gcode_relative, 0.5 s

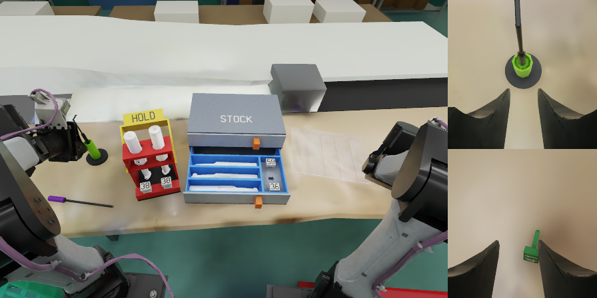R 384 -537 83, 42 -86 -27, -90 -43 -5, 43. L 327 427 108, 83 3 -56, 3 -100 -1, 31. Camera -69 -6 628, 64 3 -77, 7 -100 2

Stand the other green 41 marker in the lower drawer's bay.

T1 G91 G1 X1.2 Y-1.4 Z-14.9 A-0.1 B-0.5 C-0.7 S43.8
T2 G91 G1 X0.0 Y0.0 Z0.0 A0.0 B0.0 C0.0 S31.6
